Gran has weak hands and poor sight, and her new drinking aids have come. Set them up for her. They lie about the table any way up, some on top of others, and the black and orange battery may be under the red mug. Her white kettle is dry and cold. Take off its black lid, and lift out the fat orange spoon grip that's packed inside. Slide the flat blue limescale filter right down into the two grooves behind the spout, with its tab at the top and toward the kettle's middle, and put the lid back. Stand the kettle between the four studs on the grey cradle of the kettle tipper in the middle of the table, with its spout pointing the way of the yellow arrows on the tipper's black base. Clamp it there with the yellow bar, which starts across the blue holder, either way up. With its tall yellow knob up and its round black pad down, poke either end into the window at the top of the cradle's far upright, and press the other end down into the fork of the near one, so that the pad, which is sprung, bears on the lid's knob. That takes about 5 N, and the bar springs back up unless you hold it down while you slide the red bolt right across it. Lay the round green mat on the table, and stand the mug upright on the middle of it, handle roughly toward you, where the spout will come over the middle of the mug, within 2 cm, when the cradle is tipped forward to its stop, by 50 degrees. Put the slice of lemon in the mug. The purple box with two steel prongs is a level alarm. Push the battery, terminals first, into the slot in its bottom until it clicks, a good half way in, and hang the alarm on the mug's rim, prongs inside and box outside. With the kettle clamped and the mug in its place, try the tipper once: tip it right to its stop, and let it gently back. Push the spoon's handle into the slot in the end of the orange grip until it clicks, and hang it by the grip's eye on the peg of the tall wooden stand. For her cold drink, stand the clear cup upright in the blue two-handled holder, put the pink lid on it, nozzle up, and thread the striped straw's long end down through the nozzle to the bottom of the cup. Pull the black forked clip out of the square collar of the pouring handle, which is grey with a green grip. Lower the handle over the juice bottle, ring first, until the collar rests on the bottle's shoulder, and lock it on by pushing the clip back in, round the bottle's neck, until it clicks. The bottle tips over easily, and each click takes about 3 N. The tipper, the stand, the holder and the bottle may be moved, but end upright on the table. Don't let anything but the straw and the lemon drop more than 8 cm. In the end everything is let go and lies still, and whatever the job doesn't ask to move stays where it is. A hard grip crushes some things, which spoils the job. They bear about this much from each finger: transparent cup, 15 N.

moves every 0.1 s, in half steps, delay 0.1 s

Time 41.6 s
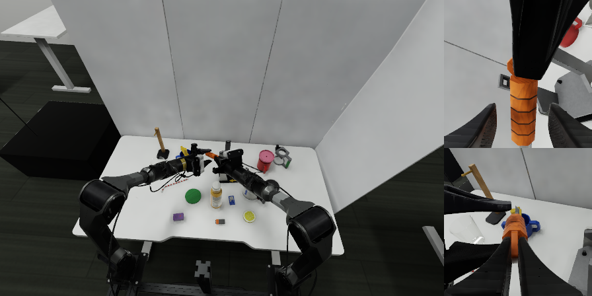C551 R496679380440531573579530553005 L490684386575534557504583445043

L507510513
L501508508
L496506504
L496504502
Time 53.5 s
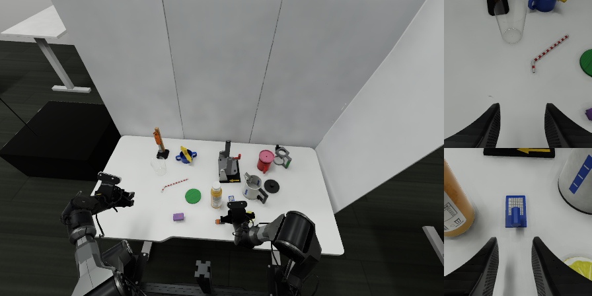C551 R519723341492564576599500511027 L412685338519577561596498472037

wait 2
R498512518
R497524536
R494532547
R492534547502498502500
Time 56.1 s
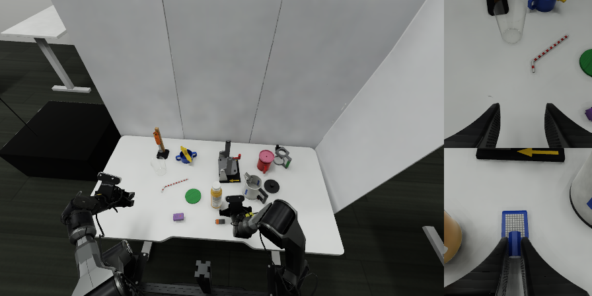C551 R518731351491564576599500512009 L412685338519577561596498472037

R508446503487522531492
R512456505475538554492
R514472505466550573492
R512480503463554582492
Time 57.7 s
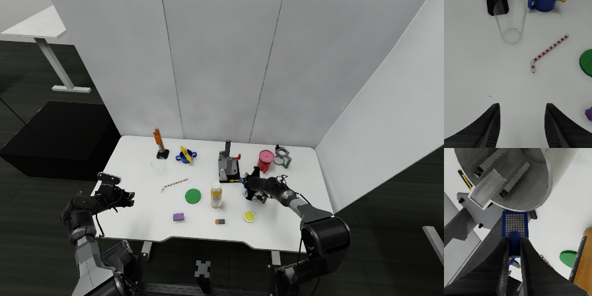C551 R529703366465576555466545417009 L412685338519577561596498472037

R549444512455564558492
R551454506456560554492
R534490497467542537492
R519522492478526524492
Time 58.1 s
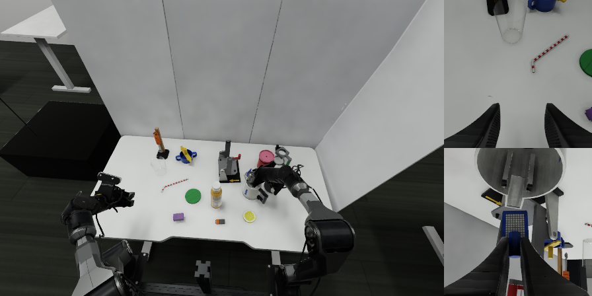C551 R539695371463576552427510433009 L412685338519577561596498472037

R503528492489510513492
R495522490493502509492
R495510492496500504492
R495506492
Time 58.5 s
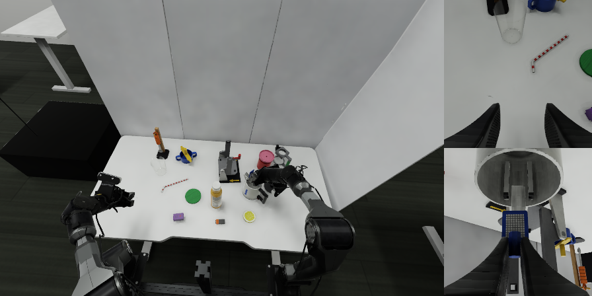C551 R541697371461577551421502438009 L412685338519577561596498472037

R495506492
R495506490
R495504492
R495502494
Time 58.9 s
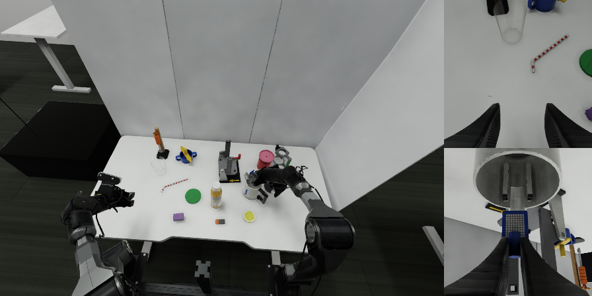C551 R540698371461577551421501438009 L412685338519577561596498472037

R498500496
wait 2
R498510498
R498522500498500500492
R498520502
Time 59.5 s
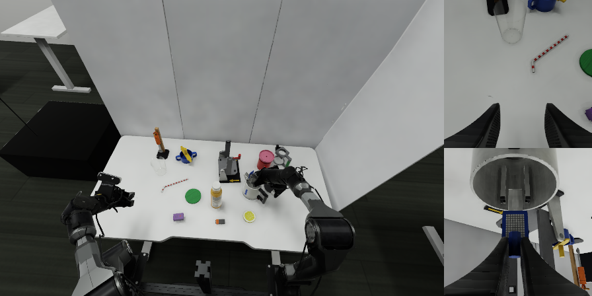C551 R540698370461577550422500438009 L412685338519577561596498472037

R500512502
R502504504
R502502504
R502508504
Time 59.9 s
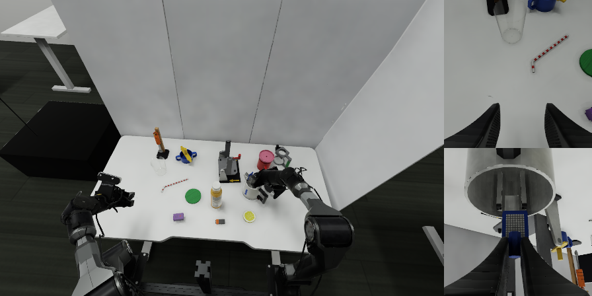C551 R540700370460577549422499438009 L412685338519577561596498472037

R502512504
R501512506
R499508506
R497506508
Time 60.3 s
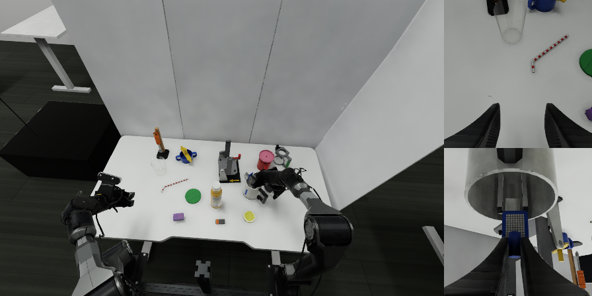C551 R540701370460577549422499438009 L412685338519577561596498472037

R497504508
R499510506
R500514504
R502512502
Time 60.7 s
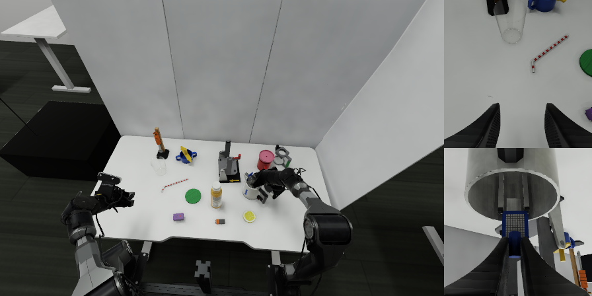C551 R540702371460577550421499439009 L412685338519577561596498472037

R502508502
R500506500
R500506500
R500504500
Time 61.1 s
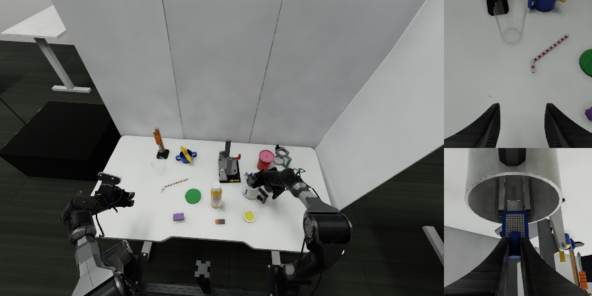C551 R540703371461577550421499438009 L412685338519577561596498472037

R500504500
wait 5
R500514500
R500526500
R500534500
R500536502
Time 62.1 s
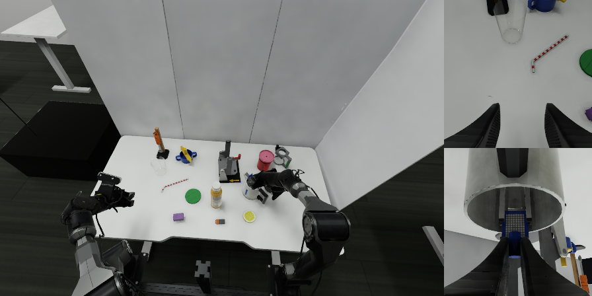C551 R540706371461578549421499439009 L412685338519577561596498472037

R500534502
R500532502
R500526502
R500520504
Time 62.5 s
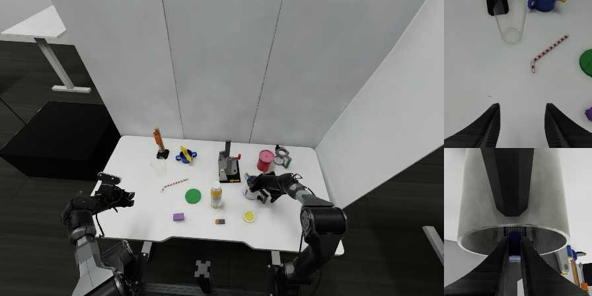C551 R540712371461578549421499438009 L412685338519577561596498472037

R500508504
R500504502
hold
hold
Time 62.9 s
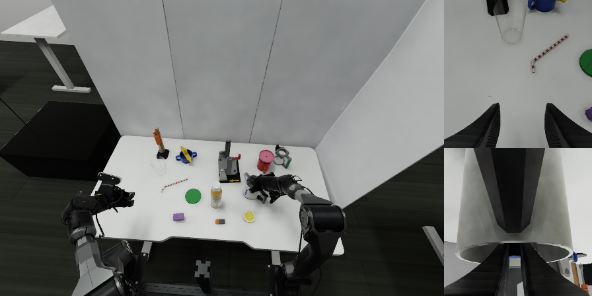C551 R540714371461577550421500438009 L412685338519577561596498472037

hold
hold
hold
R502502500500502500514
